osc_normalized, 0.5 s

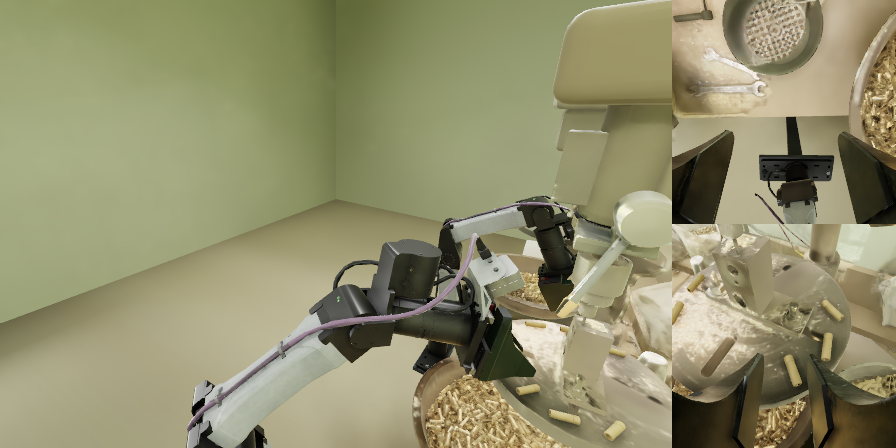R 222 -126 476, 86 50 -13, 50 -87 -3, 35. L 271 362 320, 48 -1 -88, 1 -100 2, 87. Camera 215 -546 799, -55 75 -36, 80 59 0

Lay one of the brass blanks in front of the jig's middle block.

[0.016, 0.027, -0.033, -0.010, 0.010, 0.001, 0.21, 0.000, 0.000, 0.000, 0.000, 0.000, 0.000, -1.00]
